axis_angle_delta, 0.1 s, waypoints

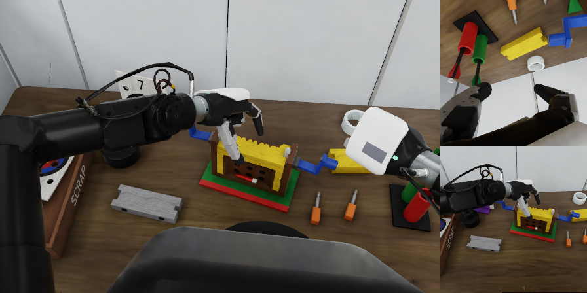R 437 -247 235, 52 -34 -78, 55 84 1, 55, tips -5 102 187, -5 177 181, -14 122 115, -33 124 111, -52 128 109. L 502 -20 174, -34 -51 -79, 87 -49 -6, 74, tips 9 94 185, 8 185 179, 17 123 114, 36 124 110, 55 128 108. Camera -3 21 815, 61 2 -79, 4 -100 0

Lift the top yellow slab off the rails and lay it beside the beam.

right position: 0.1 0.1 -0.1; rotation: -0.57 -0.29 -0.77 0.1; gripper: 6.2; thumb: 0.0 0.1 0.0; index: 0.0 -0.1 0.0; middle: 0.0 0.0 0.0; ring: 0.0 0.0 0.0
left position: 0.9 -1.3 0.1; rotation: 0.70 -0.62 -0.35 9.1; gripper: 8.1; thumb: 0.0 0.0 0.0; index: 0.0 -0.1 0.0
